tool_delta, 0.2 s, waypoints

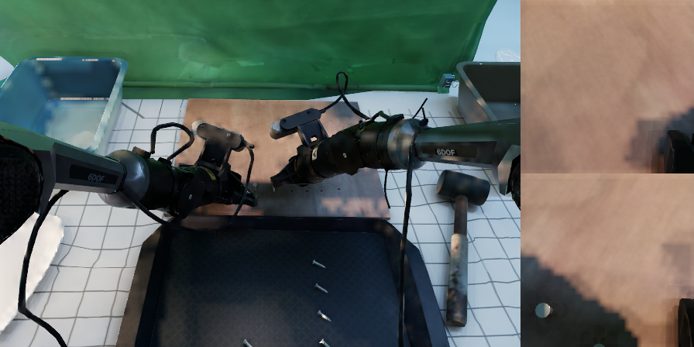R 77 511 469, -28 81 51, 87 -1 49, 0. L -35 503 434, 31 69 65, 90 1 -44, 6. Camera 531, 2 74 67, 100 -3 0

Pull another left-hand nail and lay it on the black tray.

R476500518500498500500 L507499498500500501494
